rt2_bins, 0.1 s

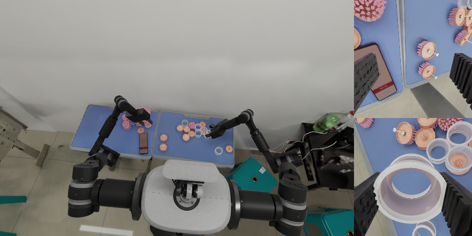R 467 -156 155, 1 55 -84, 82 -48 -30, 47. L 511 278 158, -2 -47 -88, -3 -88 47, 66. Camera -91 36 1301, 50 3 -87, 8 -100 1

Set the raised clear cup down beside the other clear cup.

0 126 114 122 103 133 115 117 130 141 122 154 127 128 46
